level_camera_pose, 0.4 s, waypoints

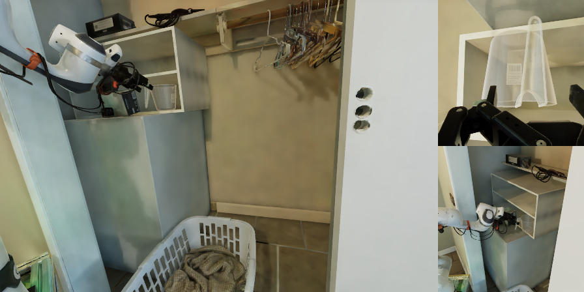R -336 -99 874, 50 47 73, -82 0 57, 83. Camera 19, -2 22 97, 100 8 0
R416475468550547573418500557083

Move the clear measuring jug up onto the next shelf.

R417475469551547572418500557083
